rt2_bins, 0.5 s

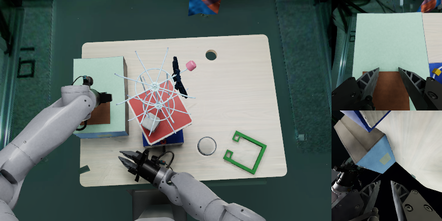R 248 118 84, 50 86 -12, -65 28 -71, 24. L 455 200 124, 33 0 -94, 1 -100 0, 45. Camera 149 -38 1163, 23 -1 -97, -5 -100 0

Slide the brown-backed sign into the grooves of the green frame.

0 128 128 128 128 128 128 180 119 126 128 128 128 128 109
